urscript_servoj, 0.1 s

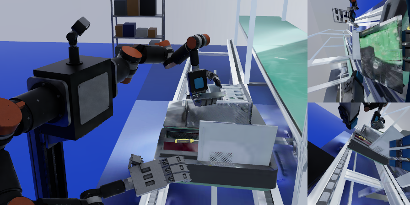R joints 141 -65 -1 78 -90 -38 15, 483 -95 223, -32 72 -62, -95 -25 20, 122, tips -101 -39 148, -152 -184 137, -123 -202 134, -93 -218 133. L joints -154 -22 -64 95 -82 -118 28, 553 530 370, 71 -70 7, -26 -35 -90, 54, tips -101 60 138, -108 129 141, -80 143 138, -50 154 133. Torso joints 515. Base. Head 26 43. Camera 958 -1180 935, -38 86 -34, 91 40 0
servoj([2.4670, -1.1335, -0.0093, 1.3612, -1.5733, -0.6685, 0.2604]) # right
rq_move(36) # right
set_thumb([-0.101, -0.039, 0.148]) # right
set_index([-0.152, -0.184, 0.137]) # right
set_middle([-0.123, -0.202, 0.134]) # right
set_ring([-0.093, -0.218, 0.133]) # right
servoj([-2.6797, -0.3838, -1.1088, 1.6609, -1.4226, -2.0543, 0.4947]) # left
rq_move(160) # left
set_thumb([-0.101, 0.060, 0.138]) # left
set_index([-0.108, 0.129, 0.141]) # left
set_middle([-0.080, 0.143, 0.138]) # left
set_ring([-0.050, 0.154, 0.133]) # left
set_torso([0.515])
set_base([0.000, 0.000, 0.0000])
set_head([0.4486, 0.7491])

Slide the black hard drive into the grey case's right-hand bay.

rq_move(30) # right
set_thumb([-0.101, -0.040, 0.148]) # right
set_index([-0.151, -0.184, 0.137]) # right
set_middle([-0.122, -0.201, 0.135]) # right
servoj([-2.6480, -0.3655, -1.1654, 1.6382, -1.4213, -2.0711, 0.5613]) # left
rq_move(161) # left
set_thumb([-0.101, 0.061, 0.138]) # left
set_middle([-0.079, 0.142, 0.138]) # left
set_ring([-0.051, 0.155, 0.134]) # left
set_base([0.000, 0.000, 0.0004])
set_head([0.4477, 0.7473])
